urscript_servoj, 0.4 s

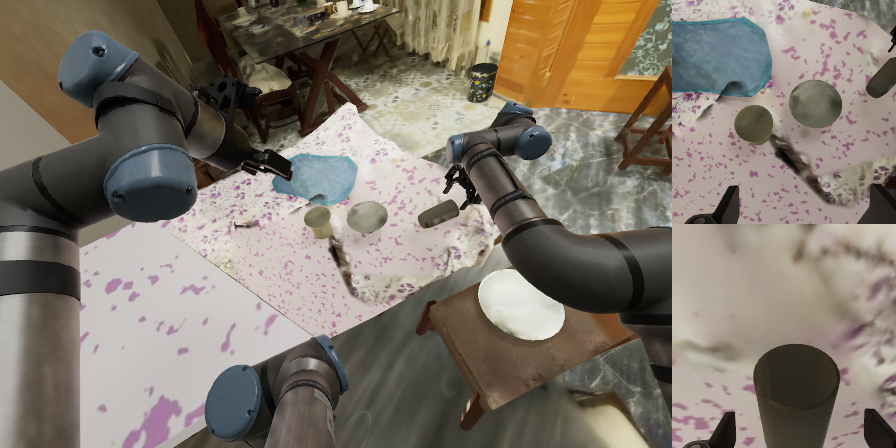R joints -65 -158 -28 -97 119 66, 757 37 71, -37 36 -86, -70 -71 0, 87. L joints -44 -54 -109 -86 69 41, 378 366 459, 49 0 -87, 1 -100 0, 87. Camera 70 2 785, 51 41 -75, 41 -89 -20
servoj([-1.1423, -2.7507, -0.4828, -1.6916, 2.0711, 1.1451]) # right
rq_move(2) # right
servoj([-0.7702, -0.9353, -1.9083, -1.4925, 1.2125, 0.7171]) # left
rq_move(0) # left

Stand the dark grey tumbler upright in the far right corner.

servoj([-1.1250, -2.7331, -0.5830, -1.6006, 2.0756, 1.1607]) # right
rq_move(1) # right
